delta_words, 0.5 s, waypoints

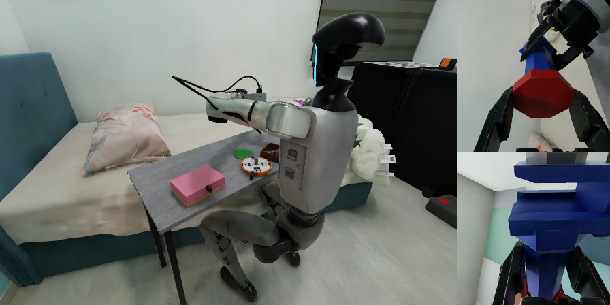R 98 247 957, -75 -52 41, -57 82 1, 41. L 76 233 884, 35 23 91, 4 97 -26, 58. Camera 563, 0 49 87, 100 0 0

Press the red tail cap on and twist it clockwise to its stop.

R left 2 down 4 away 1 tipright 1 close 41 L left 6 near 5 tipnear 1 ccw 1 tipright 1 close 41
